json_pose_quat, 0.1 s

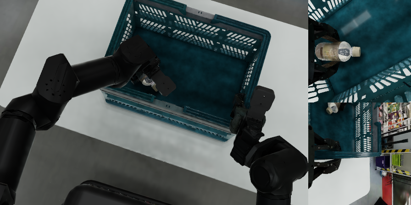R 503 -216 221, 68 -1 -73, -1 -100 0, 19. L 541 115 30, 12 3 -99, -85 52 -9, 54. Camera 150 -47 1333, 22 7 -97, 32 -95 0
{"right": {"position": [0.503, -0.216, 0.221], "rotation": [0.001, 0.930, -0.006, 0.367], "gripper": 0.019}, "left": {"position": [0.541, 0.115, 0.030], "rotation": [0.060, -0.489, 0.870, -0.018], "gripper": 0.054}}

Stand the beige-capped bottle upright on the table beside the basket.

{"right": {"gripper": 0.008}, "left": {"position": [0.539, 0.114, 0.041], "rotation": [0.063, -0.499, 0.864, -0.022], "gripper": 0.048}}
